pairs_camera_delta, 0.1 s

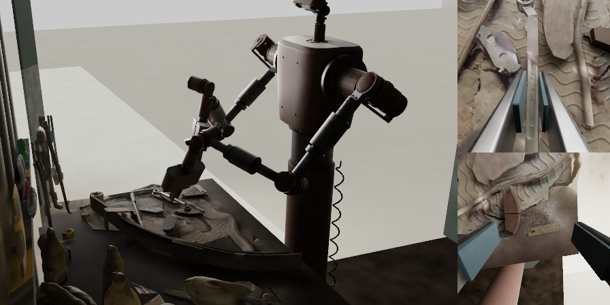R -131 29 2101, -20 94 28, -25 -33 91, 75. L -197 159 1928, -34 66 67, 77 -21 60, 11. Camera 880, 0 -94 -34

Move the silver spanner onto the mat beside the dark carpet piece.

R: position x=+0 y=+0 z=+0 rotation rx=-0.1 ry=+0.0 rz=+0.0 grip=+1 | L: position x=+50 y=+1 z=-31 rotation rx=+0.4 ry=+4.4 rz=+2.3 grip=-11
